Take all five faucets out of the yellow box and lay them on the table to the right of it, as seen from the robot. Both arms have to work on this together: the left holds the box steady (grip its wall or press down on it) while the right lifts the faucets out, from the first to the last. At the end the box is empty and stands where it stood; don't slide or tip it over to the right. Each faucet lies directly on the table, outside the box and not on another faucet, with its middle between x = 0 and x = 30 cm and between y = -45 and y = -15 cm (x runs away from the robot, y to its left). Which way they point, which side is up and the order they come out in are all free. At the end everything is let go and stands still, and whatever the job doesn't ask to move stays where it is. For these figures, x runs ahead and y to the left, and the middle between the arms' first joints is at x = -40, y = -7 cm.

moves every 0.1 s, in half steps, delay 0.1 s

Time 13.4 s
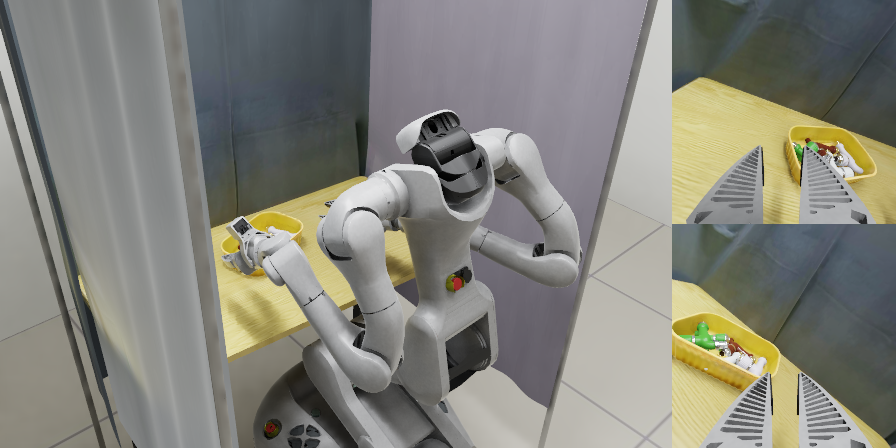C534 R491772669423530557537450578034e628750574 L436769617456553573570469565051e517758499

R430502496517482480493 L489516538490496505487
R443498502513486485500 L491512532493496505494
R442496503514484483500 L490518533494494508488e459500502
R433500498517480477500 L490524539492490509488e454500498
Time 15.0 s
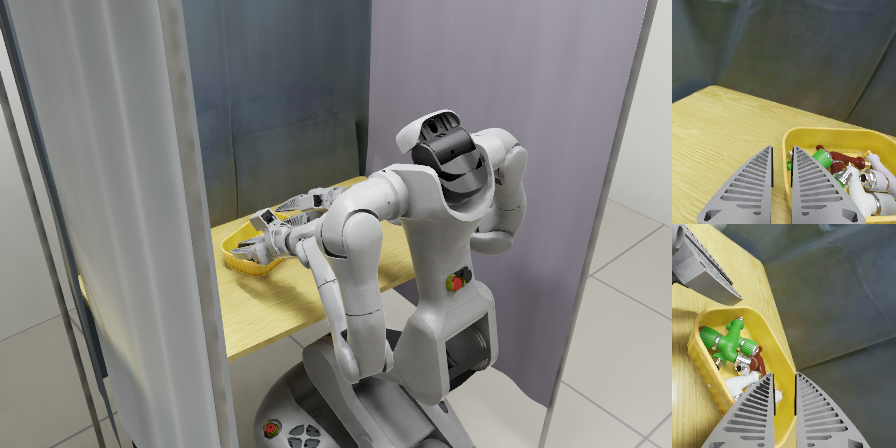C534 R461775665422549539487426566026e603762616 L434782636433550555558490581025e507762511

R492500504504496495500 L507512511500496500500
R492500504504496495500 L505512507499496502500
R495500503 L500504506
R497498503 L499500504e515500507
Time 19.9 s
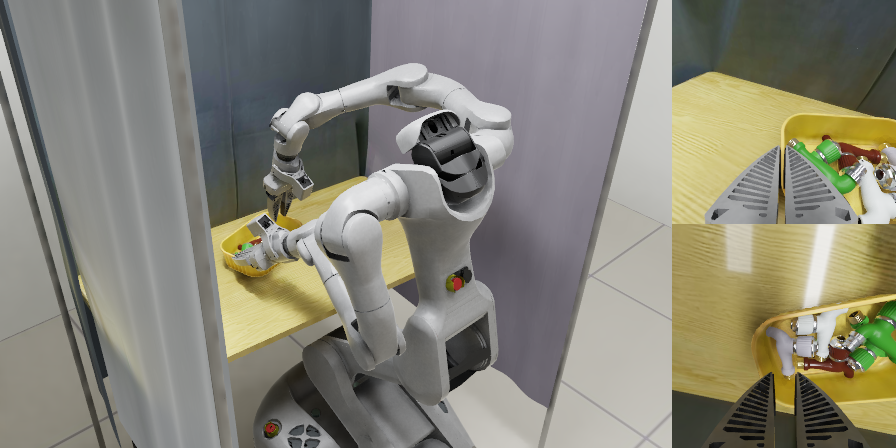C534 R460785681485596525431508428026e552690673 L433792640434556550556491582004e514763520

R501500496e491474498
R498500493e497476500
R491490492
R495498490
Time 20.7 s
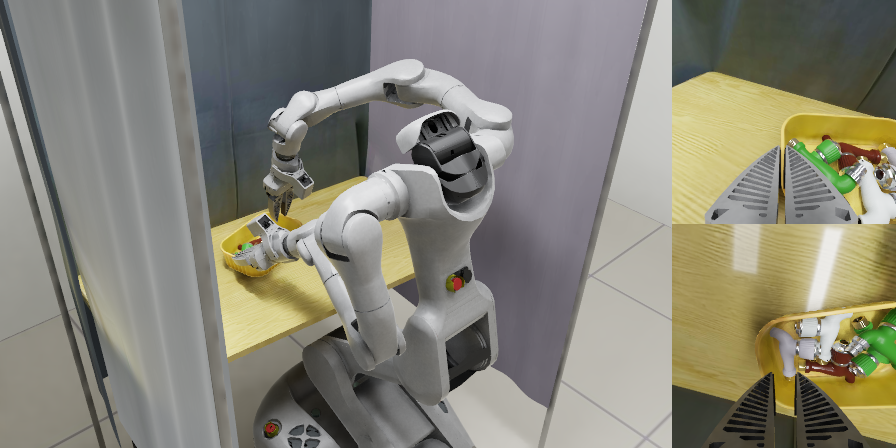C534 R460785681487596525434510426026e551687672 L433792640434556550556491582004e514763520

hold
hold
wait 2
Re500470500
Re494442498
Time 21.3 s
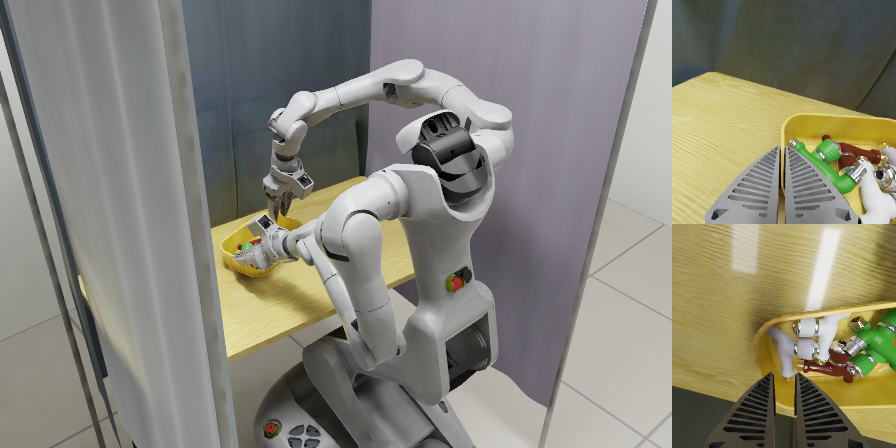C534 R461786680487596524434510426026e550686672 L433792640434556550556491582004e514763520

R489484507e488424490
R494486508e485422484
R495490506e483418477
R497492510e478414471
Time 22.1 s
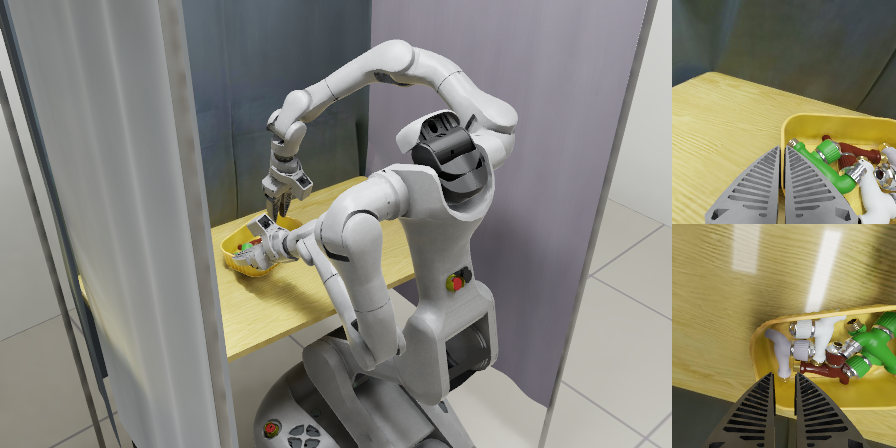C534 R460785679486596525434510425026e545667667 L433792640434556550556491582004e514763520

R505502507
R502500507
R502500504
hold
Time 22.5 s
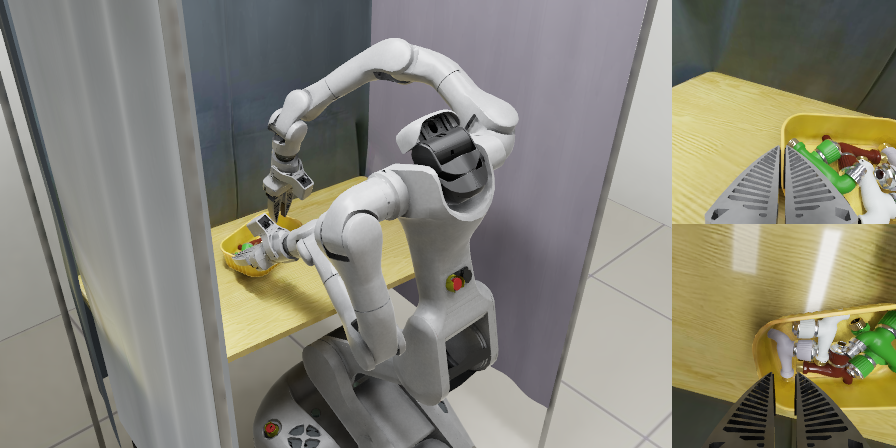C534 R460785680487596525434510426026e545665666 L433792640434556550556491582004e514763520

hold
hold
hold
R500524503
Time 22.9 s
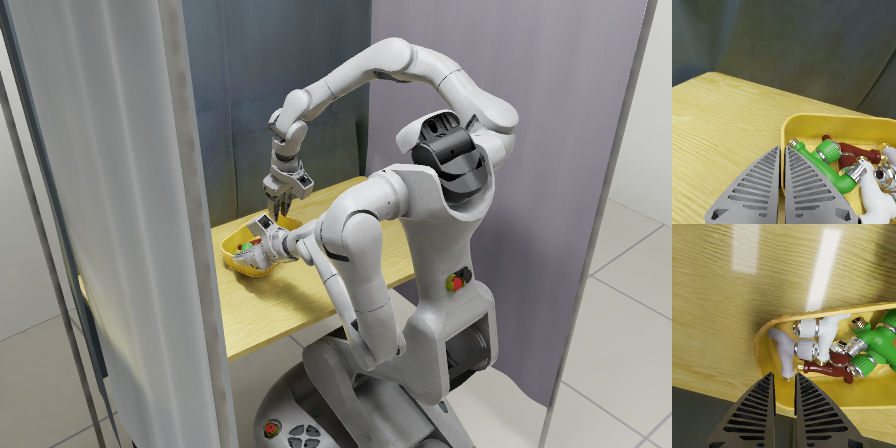C534 R460785680487596525434510426026e544665665 L433792640434556550556491582004e514763520

R498548506
R497556510
R497554510
R497544510
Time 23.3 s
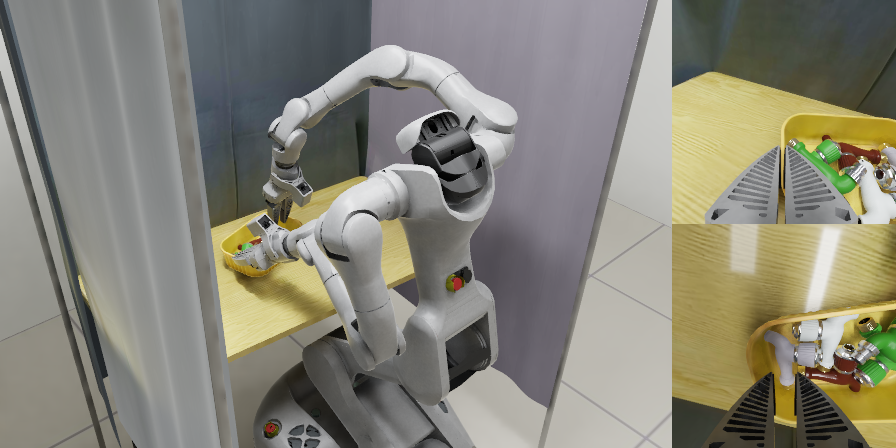C534 R459793681486596524433509426026e543669665 L433792640434556550556491582004e514763520

R498538509
R499530510
R501526508
R500522506
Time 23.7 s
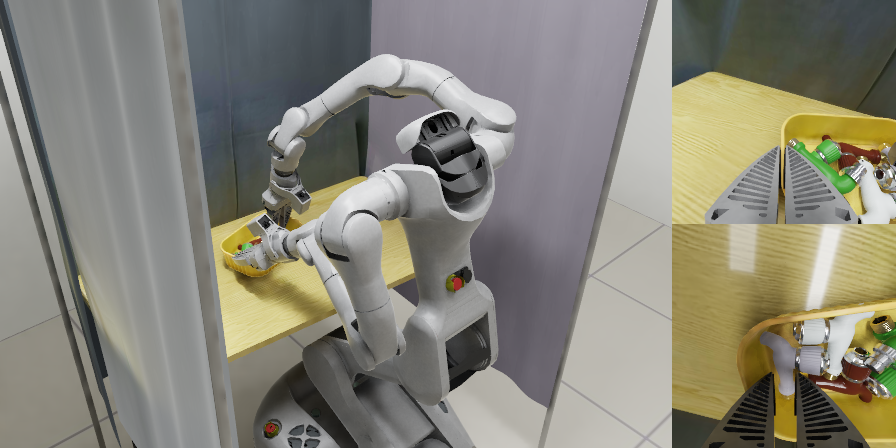C534 R458799683486596525433509426026e541674665 L433792640434556550556491582004e514763520

R502520504
R503514500
R504510498
R503508497
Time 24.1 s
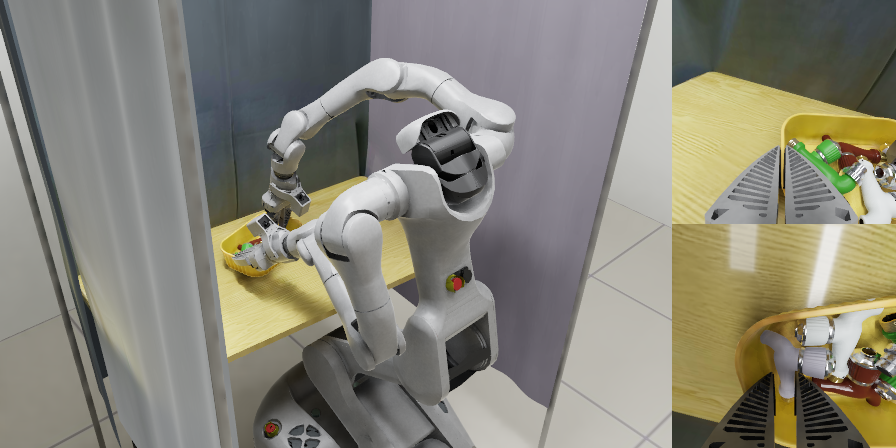C534 R458801684486596525433510426026e541676665 L433792640434556550556491582004e514763520

R503508497
R503508497
R504506495498500499473
R504506495498500499473
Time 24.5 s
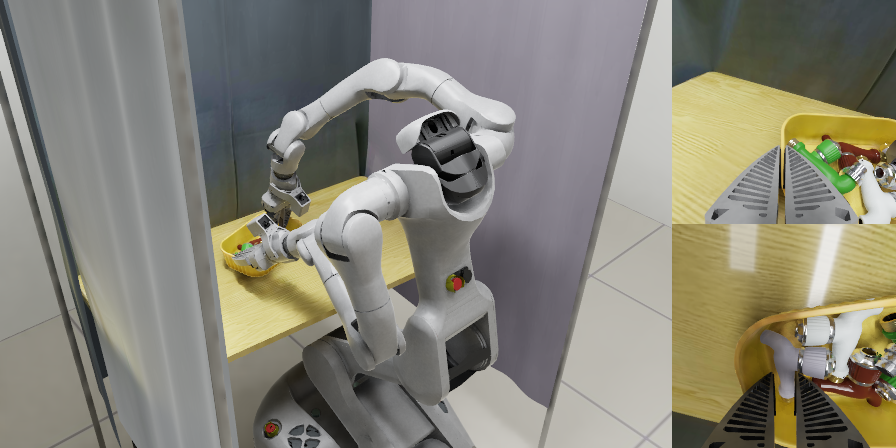C534 R458801684486596525433510426022e541677665 L433792640434556551556491582004e514763520

R506506500500500497482
R506504500500500497483
R504504498498500499483
R501490498
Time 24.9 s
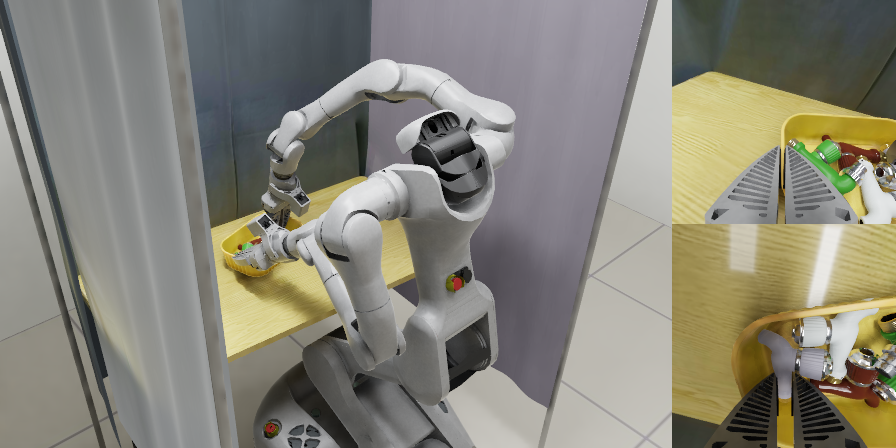C534 R458802684487596525433510426018e541677665 L433792640434556551556491582004e514763520

R498474499
R494452498
R487436500
R489434504502494501490
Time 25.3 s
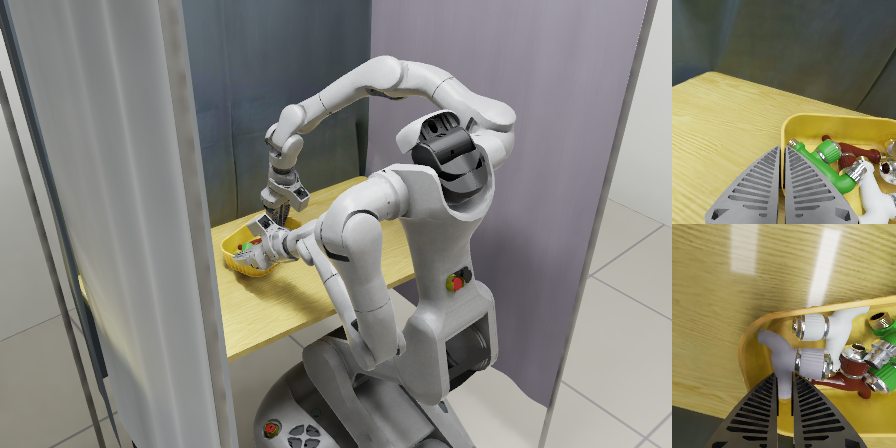C534 R458796683487596524433510426018e541674664 L433792640434556551556491582004e514763520

R491438511502488501490
R494462508502490501490
R495482506
R497494503
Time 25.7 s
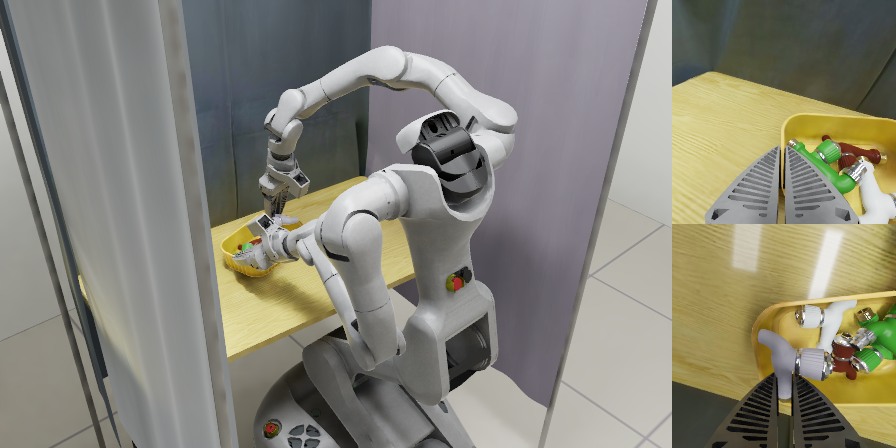C534 R457787684486596523437510423018e542669664 L433792640434556551556491582004e514763520

R499496502
R497496500
R497496500
hold
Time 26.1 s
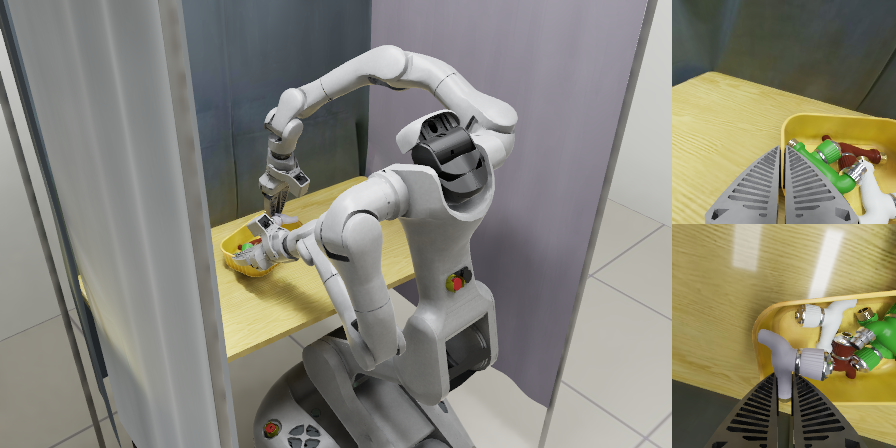C534 R456787684486596524437510423018e542668665 L433792640434556551556491582004e514763520

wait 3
R515488523
R529476546
R523482541
R525494542502490501490
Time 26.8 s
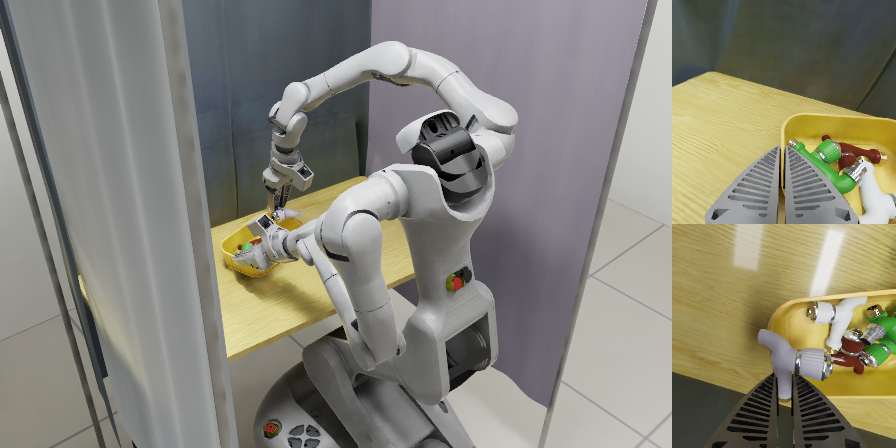C534 R459784689485596524438509422018e545667666 L433792640434556551556491582004e514763520

R534502555502480501490
R534502550500484500490
R529502543502478501490
R531504547503468503490
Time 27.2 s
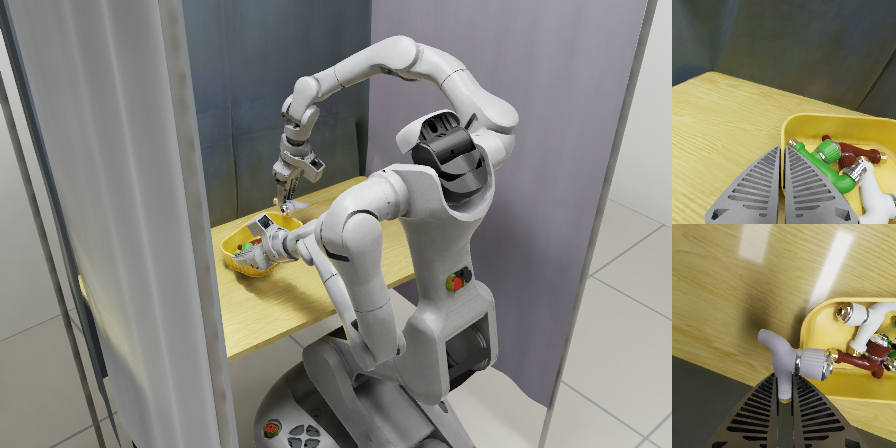C534 R464784698481596522448510415018e551665670 L433792640434556551556491582004e514763520

R537504549500466503490
R535504551500466503490
R537504552502466504490
R533502551502466504490
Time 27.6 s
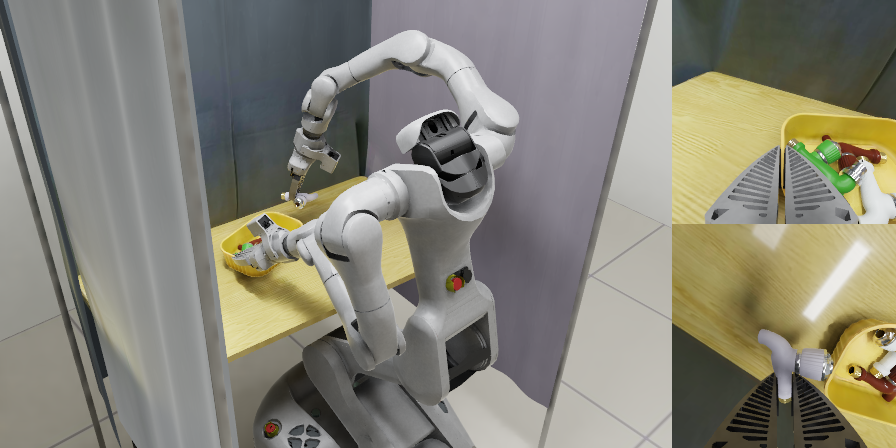C534 R470785708474595518473510404018e560663674 L433792640434556551556491582004e514763520

R531502550500466506490
R528504550500466506490
R527512549502464504490
R524518549503464505490
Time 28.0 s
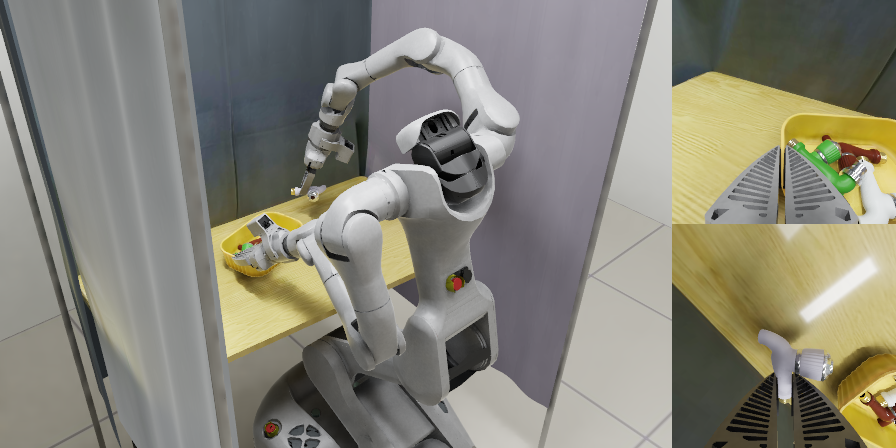C534 R477785718467594511499511401018e568664677 L433792640434556551556491582004e514763520

R525534542500466506490
R521542537500466506490
R515530523500480503490
R511532512499492502490
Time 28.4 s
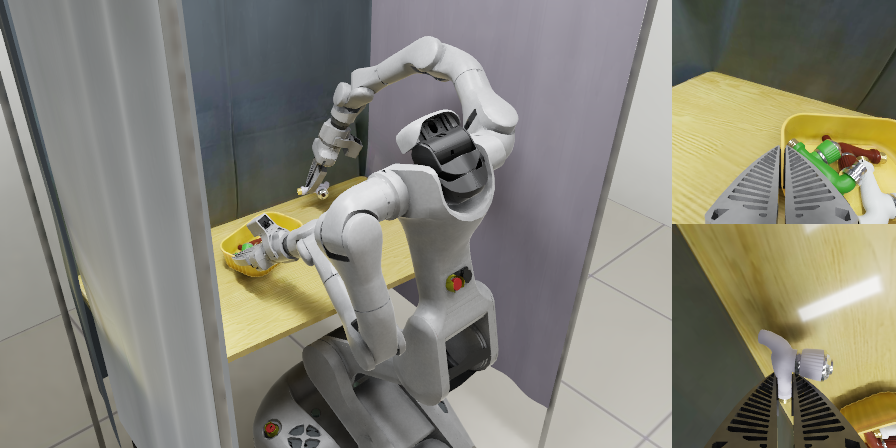C534 R481790726462593504523513403018e572669680 L433792640434556551556491582004e514763520

R508536509502492501490
R511540509500492500490
R508532506e505536504
R508526506500496500490e507530504
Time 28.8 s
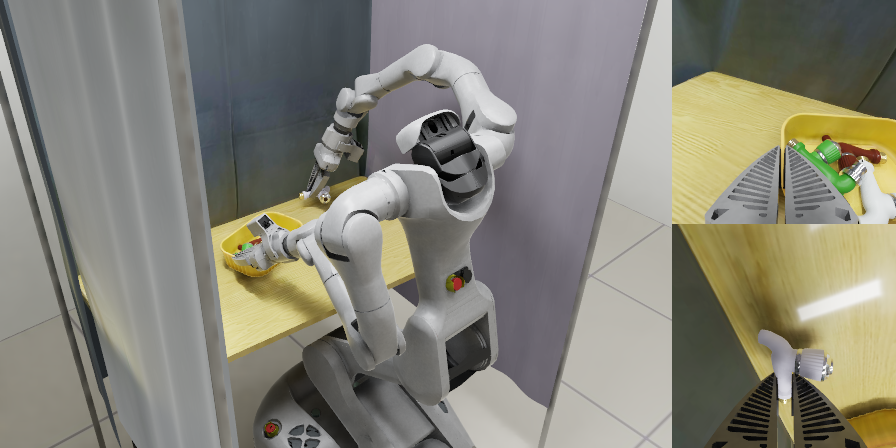C534 R481796727461592501528513405018e573674680 L433792640434556551556491582004e514763520

R510524503
R504520501
R500516500
R499514502
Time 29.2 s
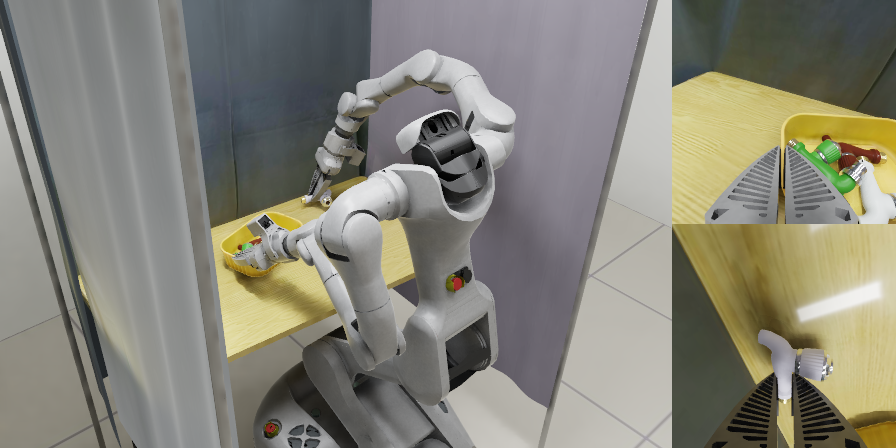C534 R483800728461592501529513405018e573678681 L433792640434556551556491582004e514763520

R497514500
R498514499
R498512499
R499508502502500501516
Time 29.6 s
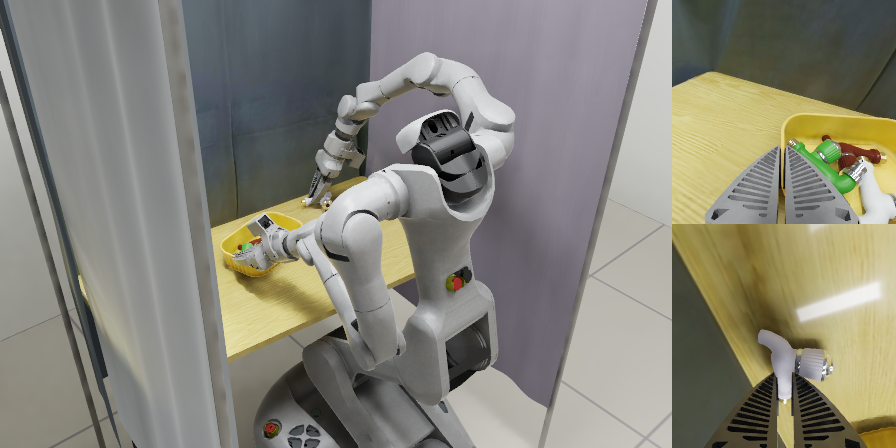C534 R483802728461592501529513405018e573680681 L433792640434556551556491582004e514763520

R497504503502500501516
R498502499500500500514
hold
hold
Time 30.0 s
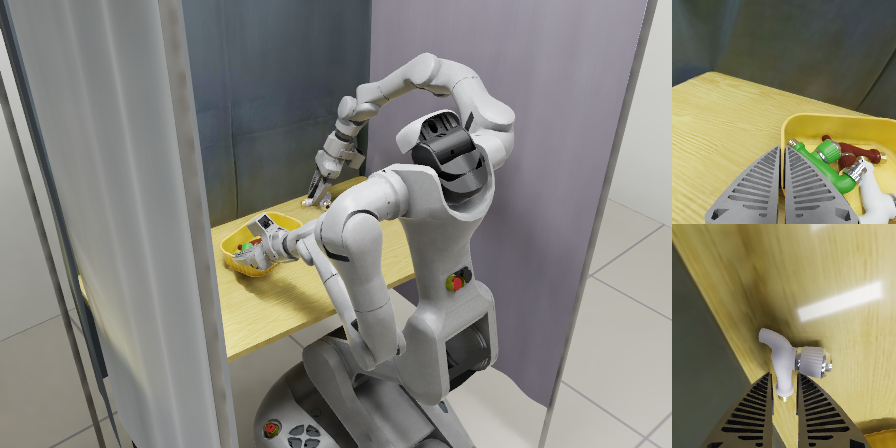C534 R483802728461592501529514405032e573680681 L433792640434556551556491582004e514763520

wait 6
R500472500
R500442500
R491416482504490498500
R487410466508482494500
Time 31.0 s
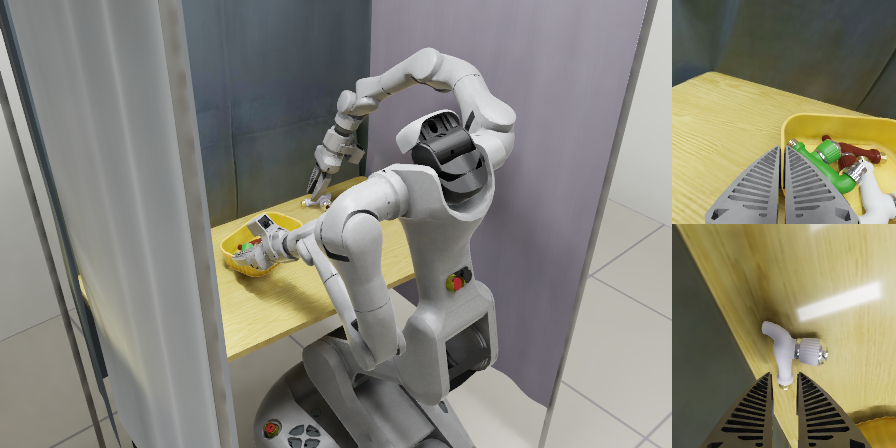C534 R482796727461592501531514406032e573675680 L433792640434556551556491582004e514763520

R479430451512474492500
R474456444515468492500
R475478440516466490500
R472486437516466490500
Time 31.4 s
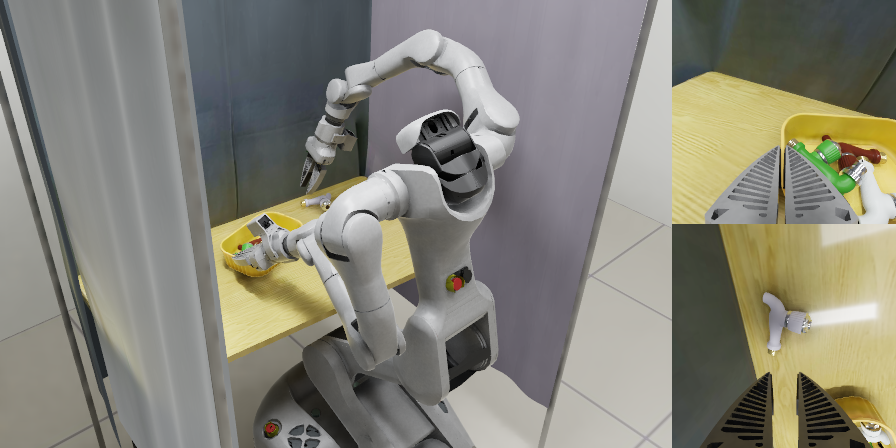C534 R478785717467594502548519414032e571663678 L433792640434556551556491582004e514763520

R473494435515464489500
R472496434513464490500e467478483
R469496432515464492500e467478480
R475498434515466492500
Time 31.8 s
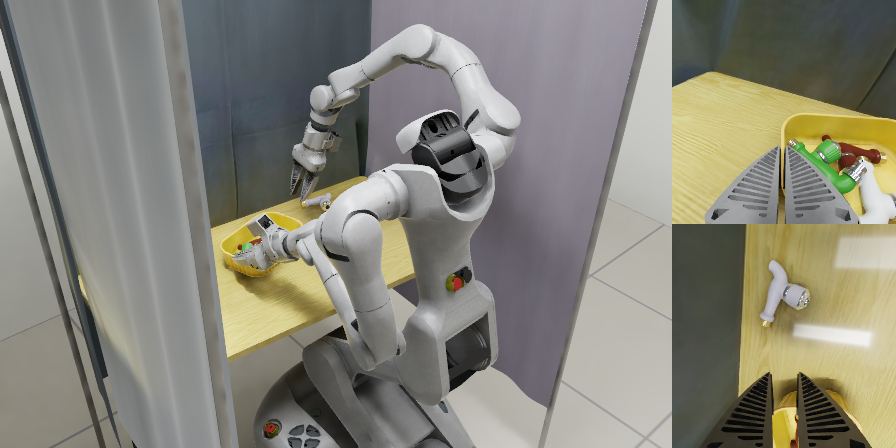C534 R472784704473596504569522431032e564658674 L433792640434556551556491582004e514763520

R473496435515466489500
R472496434515466489500
R473498433515466489500
R475498434516466490500
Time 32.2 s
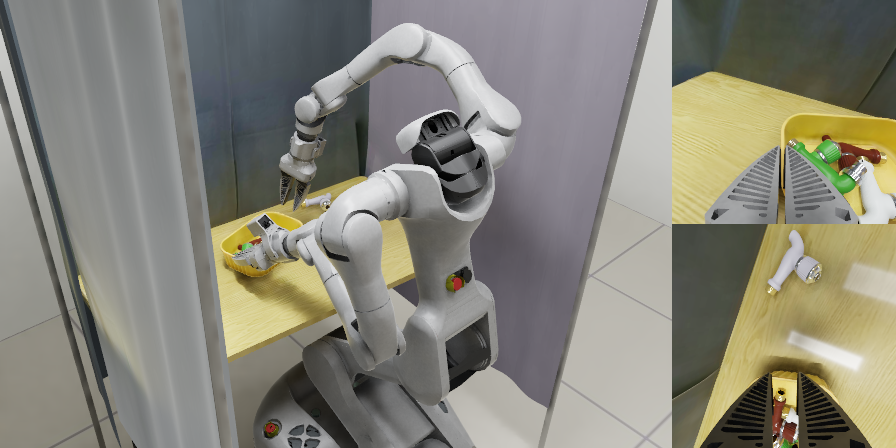C534 R467784690478597508585523452032e555654668 L433792640434556551556491582004e514763520

R476498435516466490500
R475498437513466490500
R473498435513464490500
R473498433515464489500
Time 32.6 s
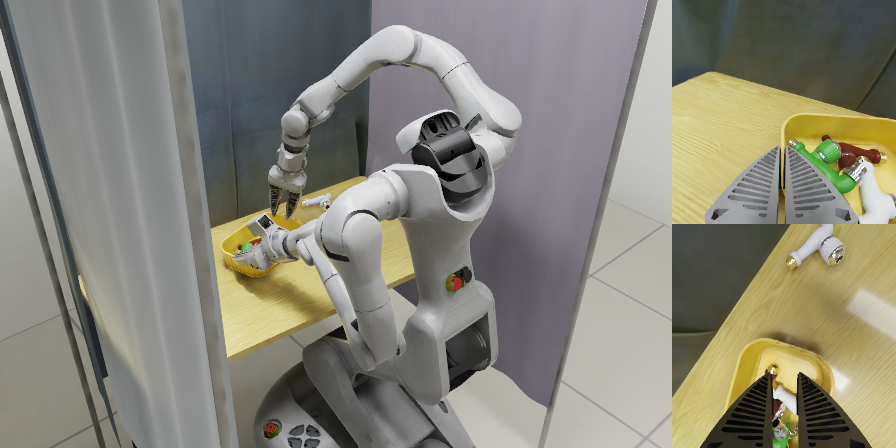C534 R461784677482598513595521475032e546651661 L433792640434556551556491582004e514763520

R475498434515468489500
R475498442512472492500
R479498456510478495500
R483500465505486497500
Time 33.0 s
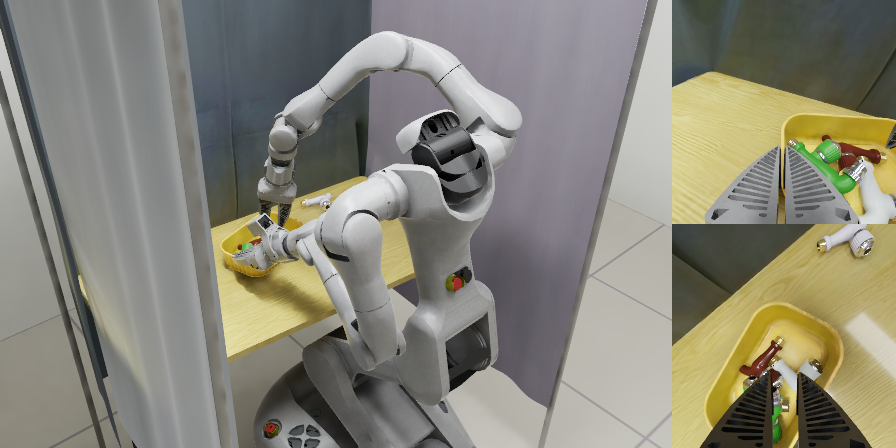C534 R456784665485597518599516497032e538650653 L433792640434556551556491582004e514763520

R485504471504492498500
R488504477e492520504
R491506482e497524510
R499510489501500498500
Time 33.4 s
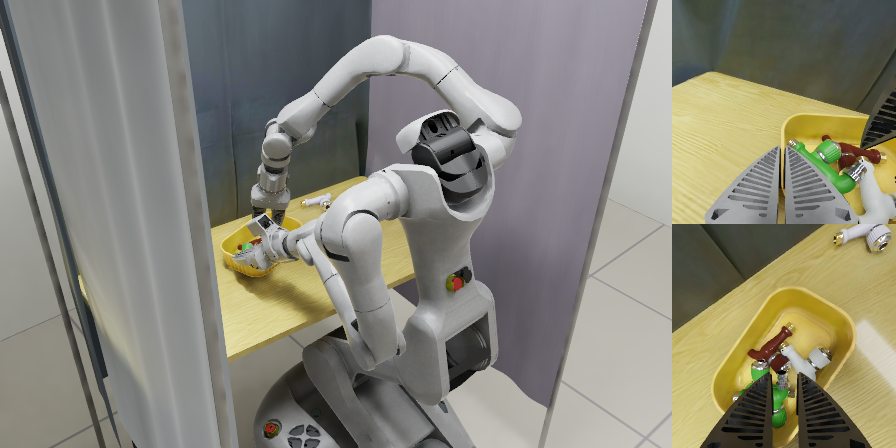C534 R453784658485597519599515503032e535652650 L433792640434556551556491582004e514763520

R499506489
R495504490
R495502493501498498500e501520511
R496504492e501522514
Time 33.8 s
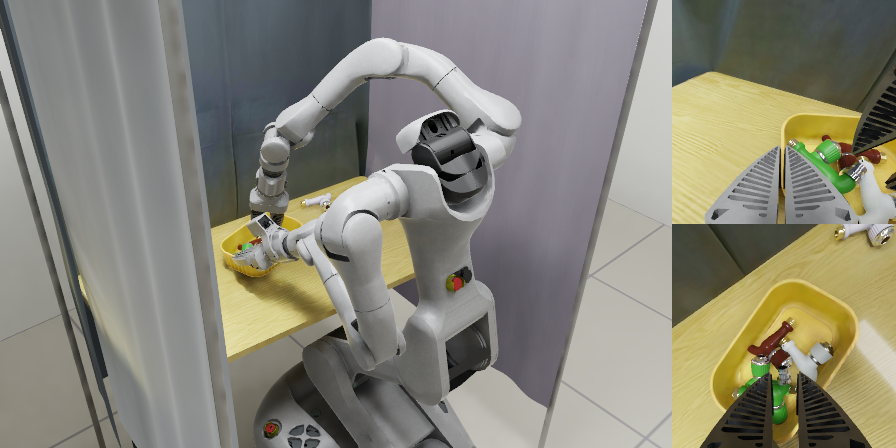C534 R452785656485597520599514504032e534654650 L433792640434556551556491582004e514763520

R501506496
R500504494
hold
hold
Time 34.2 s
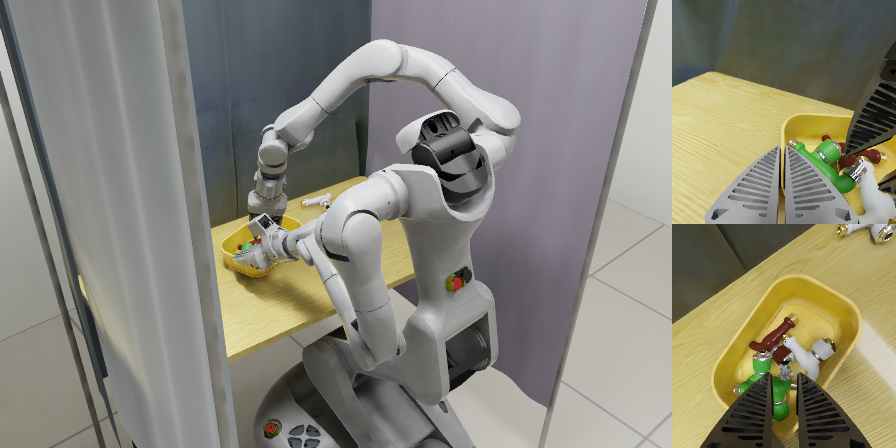C534 R451786655485597520599514504032e534657652 L433792640434556551556491582004e514763520

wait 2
R500514503500498500500
R499530504
R499536504499498502500
R499532504e503532518
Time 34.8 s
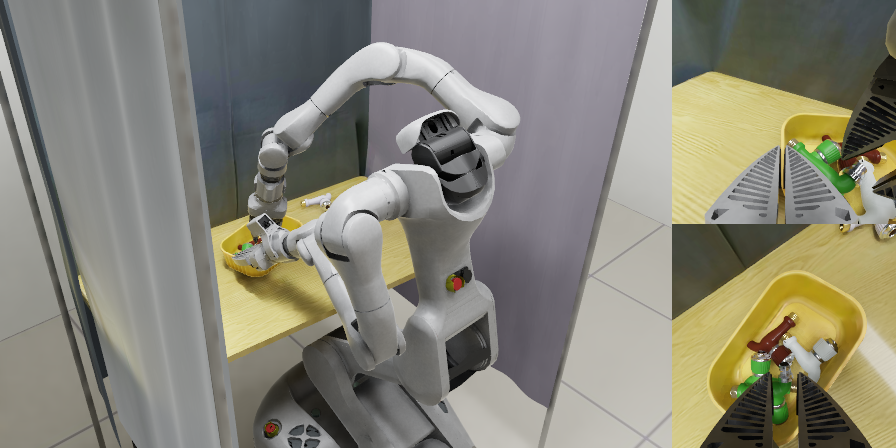C534 R451789655485597520599514505032e533659652 L433792640434556551556491582004e514763520

R499526507e503532518
R502522504
R500516503
R499514504
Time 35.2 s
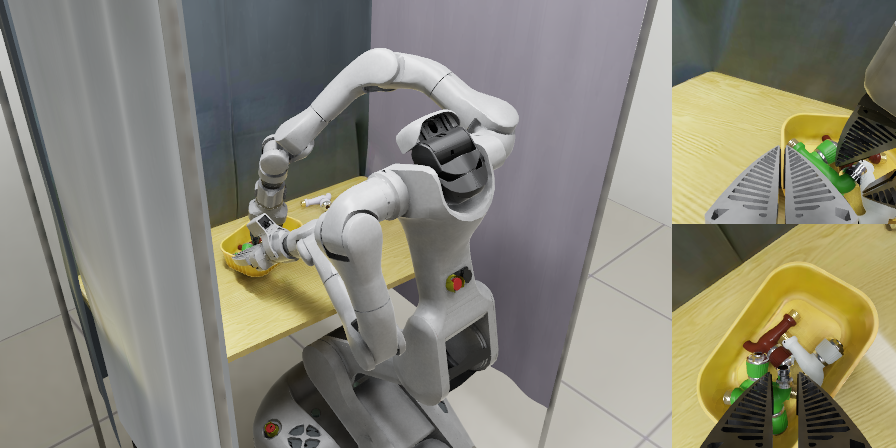C534 R451794655485597519599515505032e533664654 L433792640434556551556491582004e514763520

R499510504500500500493
R500504506500500500493e504510508
R499502504
hold
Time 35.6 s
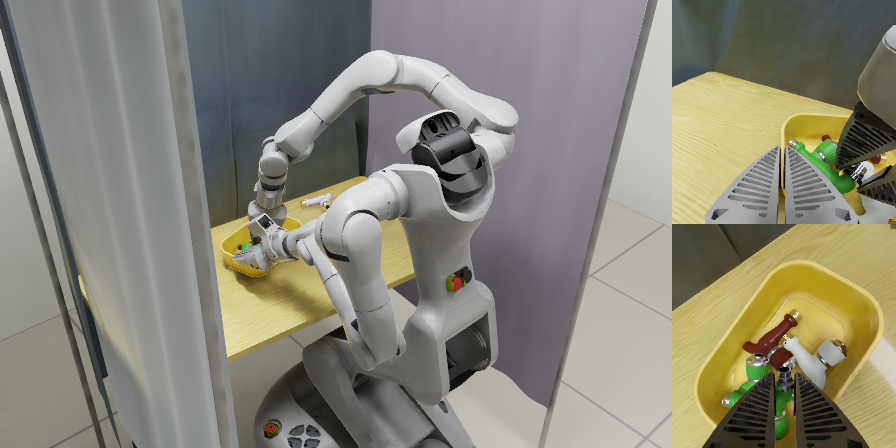C534 R450795656485597519599515505024e533666655 L433792640434556551556491582004e514763520

hold
hold
R500498503500500500475
R502498501500500500475
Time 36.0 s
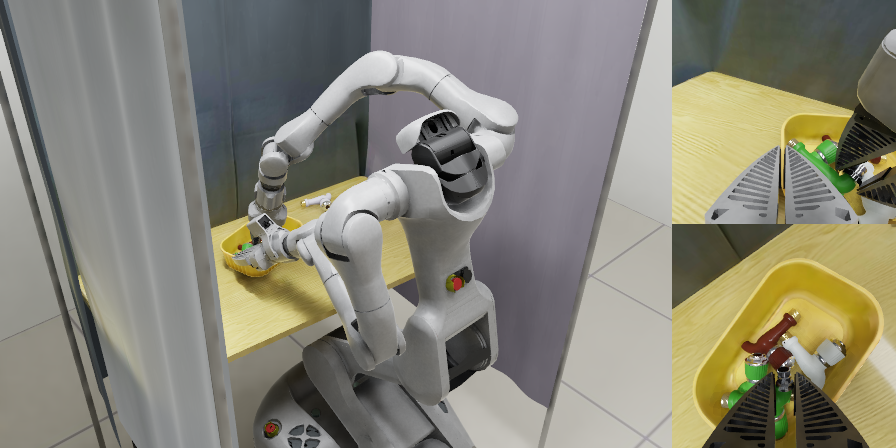C534 R451795656485597519599515505019e533667655 L433792640434556551556491582004e514763520

R500500500500500500487
R500500500500500500488
R500500500500500500488
R506486508
R511470515
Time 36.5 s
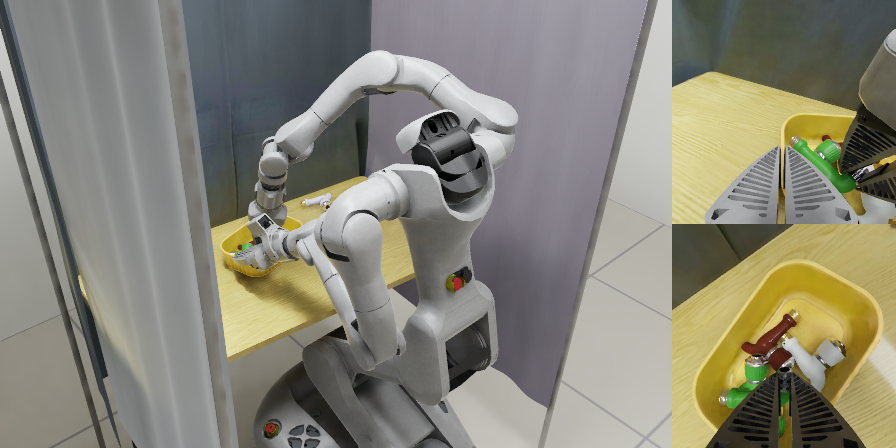C534 R451795656485597519599515505012e534666655 L433792640434556551556491582004e514763520

R515458523
R515452526
R509468518
R504488508
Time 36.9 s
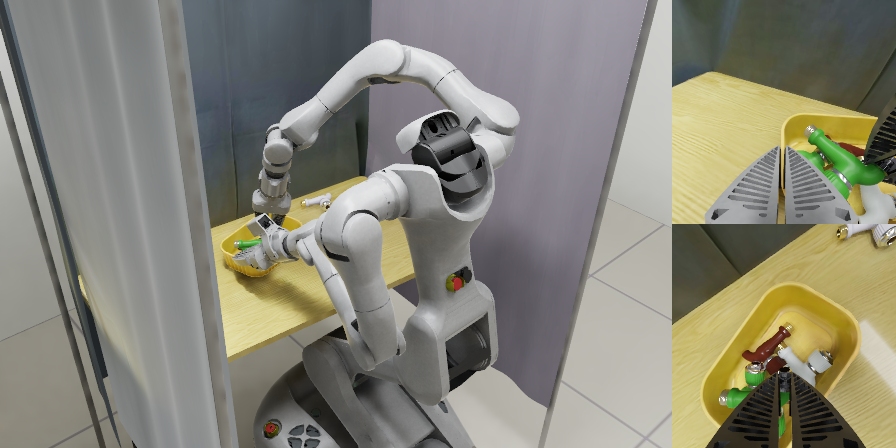C534 R453788660485597519599515505012e537661657 L433792640434556551556491582004e514763520

hold
hold
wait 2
R515480523499508502490
R526458546496516502490
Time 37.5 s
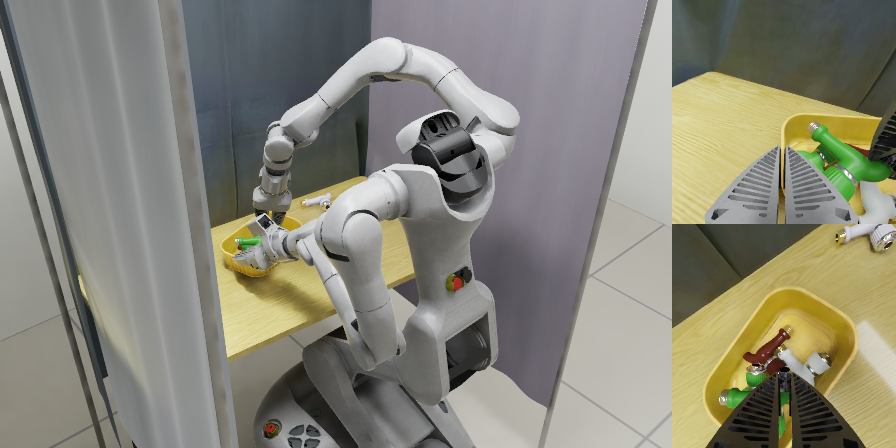C534 R454786661485597519599515504012e539659658 L433792640434556551556491582004e514763520

R530458560493530505490
R534470563490536505490
R522486539493524505490
R522494539493524505490
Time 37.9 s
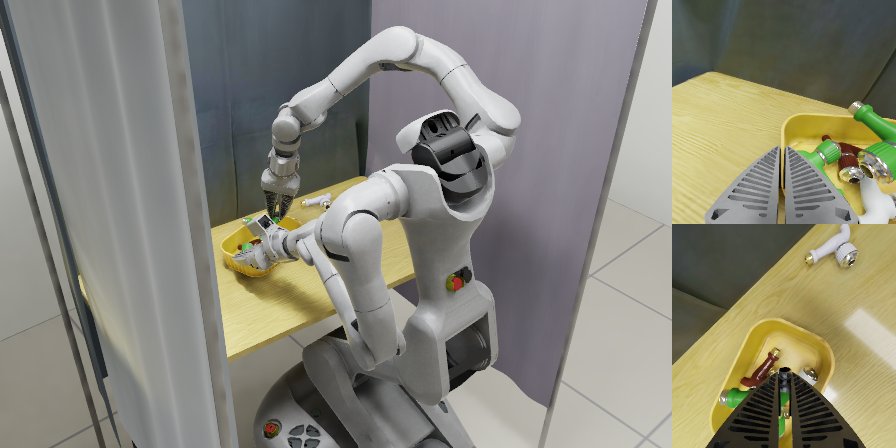C534 R460780672485597517598517486012e546655663 L433792640434556551556491582004e514763520

R530498551490532505490
R522498542495524503490e518496510
R520502541495524503490e518498510
R523500551490530505490
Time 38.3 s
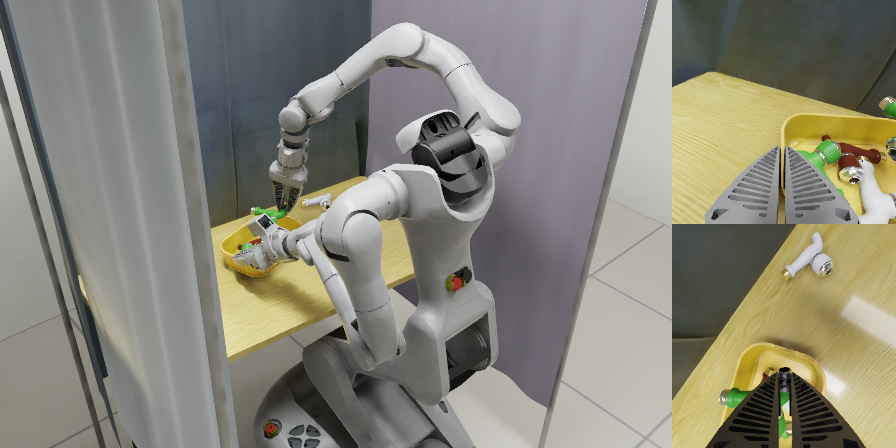C534 R465780680486598516593518469012e551655667 L433792640434556551556491582004e514763520

R518500544493524505490
R522504542495526503490
R530506551490532505490
R522506542495524503490
